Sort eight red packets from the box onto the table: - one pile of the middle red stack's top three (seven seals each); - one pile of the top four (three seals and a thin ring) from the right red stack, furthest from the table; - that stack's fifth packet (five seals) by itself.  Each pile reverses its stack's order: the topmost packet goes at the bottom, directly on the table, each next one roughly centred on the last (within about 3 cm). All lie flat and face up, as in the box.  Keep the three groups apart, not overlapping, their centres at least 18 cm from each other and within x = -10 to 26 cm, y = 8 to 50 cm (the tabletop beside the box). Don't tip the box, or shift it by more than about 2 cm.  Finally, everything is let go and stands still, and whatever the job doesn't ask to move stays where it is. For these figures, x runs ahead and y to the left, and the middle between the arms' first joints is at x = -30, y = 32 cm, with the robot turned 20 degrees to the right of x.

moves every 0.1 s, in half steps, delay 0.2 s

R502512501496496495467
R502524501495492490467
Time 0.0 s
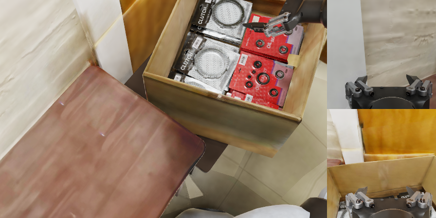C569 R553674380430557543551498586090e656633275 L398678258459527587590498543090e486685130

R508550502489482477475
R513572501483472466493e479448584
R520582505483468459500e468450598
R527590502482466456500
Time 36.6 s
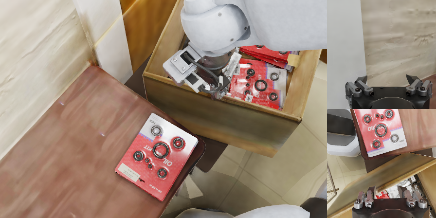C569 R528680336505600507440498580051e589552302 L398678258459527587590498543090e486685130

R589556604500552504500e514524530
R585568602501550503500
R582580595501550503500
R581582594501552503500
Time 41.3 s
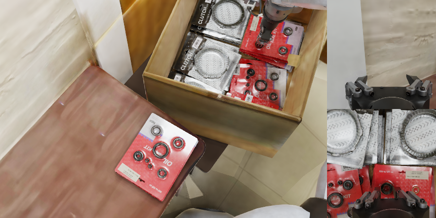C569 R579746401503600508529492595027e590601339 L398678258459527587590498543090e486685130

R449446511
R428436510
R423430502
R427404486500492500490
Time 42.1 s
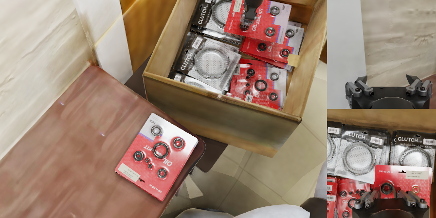C569 R558714398502600507521492597027e585580330 L398678258459527587590498543090e486685130

R448380440500468500490
R432398428497466501490
R418410419497464501490
R406430412499464502490
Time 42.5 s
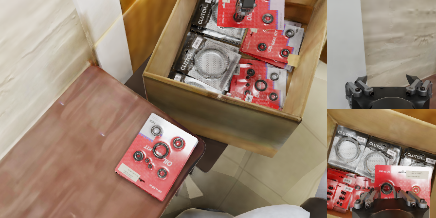C569 R547690387500600507501493600027e582563318 L398678258459527587590498543090e486685130

R399442408499464502490
R398458402497462501490
R395464403497460501490
R392474401496460500490
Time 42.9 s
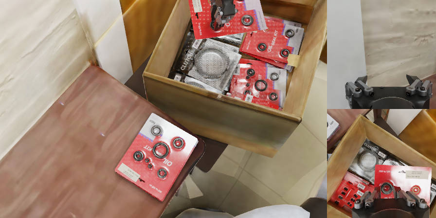C569 R527678369497600505475494597027e578554308 L398678258459527587590498543090e486685130

R391482403496460500490
R389490402497462501490e462500500
R389496402497462501490e461506509
R387502401496460500490
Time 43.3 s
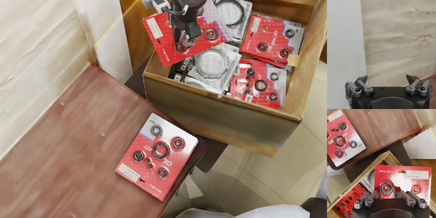C569 R504673350496600502450496586027e569551304 L398678258459527587590498543090e486685130

R388506403497460498490
R386514407497460498490e430528525
R385522408496462500490e432540538
R390538416494468501490
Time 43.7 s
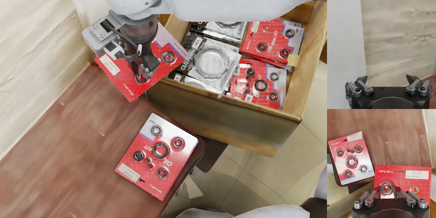C569 R482675331497600500428498569027e556554305 L398678258459527587590498543090e486685130

R401550425497474501490
R428572449500480500490e430562542
R448588466498486499490e447576556
R465604474496492500490
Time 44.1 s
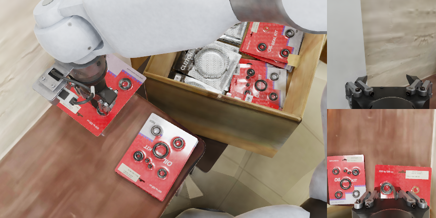C569 R462685317497600498415499553027e541563311 L398678258459527587590498543090e486685130

R470608479497492501490
R484594488e466574540
R491578492e479572541
R491550492
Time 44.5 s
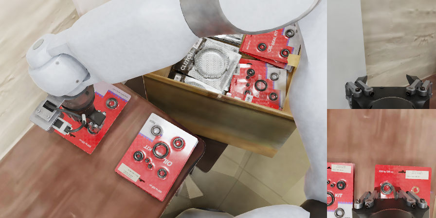C569 R457705313498600497412500548027e532576318 L398678258459527587590498543090e486685130

R494530494
R496512500
R497506501e501514510
Re504512509
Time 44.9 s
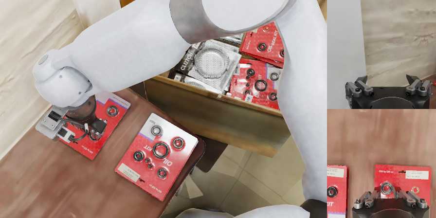C569 R456712312497600496413500549027e530583323 L398678258459527587590498543090e486685130

hold
hold
hold
hold
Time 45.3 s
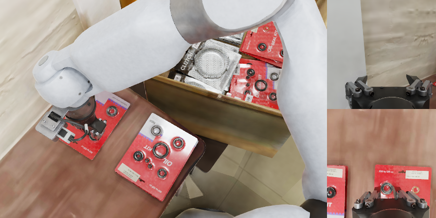C569 R455713313497600496413500549027e530585324 L398678258459527587590498543090e486685130

R500500500500500500518
R500500500500500500518
R501500498500500500515
hold
hold
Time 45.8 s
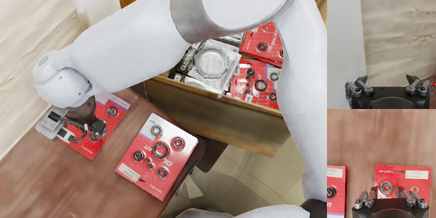C569 R455712313497600496413499549044e531585324 L398678258459527587590498543090e486685130

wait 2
R502484501
R502466501
R523436519500502500500
R546418535500504500500
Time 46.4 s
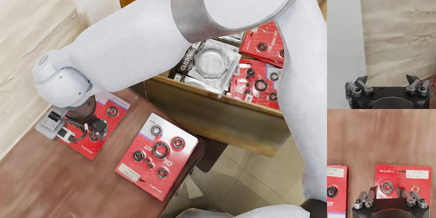C569 R456710313497600496413500549044e534582324 L398678258459527587590498543090e486685130

R570414557502512501500e600454512
R587420565502516501500e613458511
R598434570502524501500
R604444575503528499500
